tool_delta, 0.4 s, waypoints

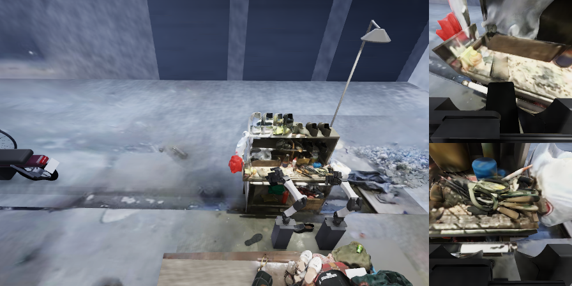R 1223 1653 1505, 2 69 73, 100 0 -3, 73. L 590 1566 1482, -24 60 77, 95 0 30, 70. Camera 1946, 0 59 81, 100 0 0

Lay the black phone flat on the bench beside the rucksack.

R500500500500500500500 L499381546528498479460
